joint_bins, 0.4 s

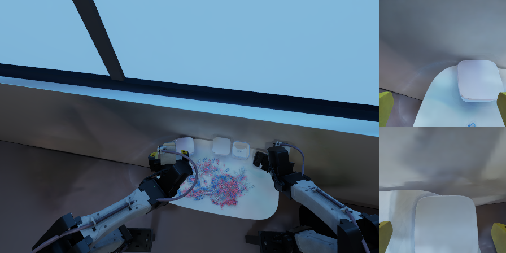R joints 14 80 31 -7 20 26, 315 -286 52, 60 -20 -77, -31 -95 0, 93. L joints -49 77 38 -7 -44 -35, 302 146 140, 86 9 -51, 10 -99 -1, 93. Camera 27 55 898, 46 2 -89, 2 -100 -1

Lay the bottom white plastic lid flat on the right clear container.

128 128 128 128 128 129 255 128 128 128 128 128 128 255
